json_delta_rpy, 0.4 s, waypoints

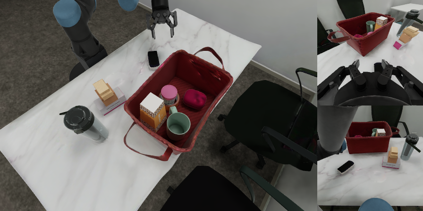R 390 225 160, 58 -49 -65, -64 -76 0, 73. Camera 770 -222 603, -31 33 -89, 74 67 -1

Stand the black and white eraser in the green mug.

{"arm": {"position": {"x": -87.7, "y": 6.1, "z": -100.9}, "rotation": {"roll": -1.6, "pitch": -2.3, "yaw": 0.7}}}
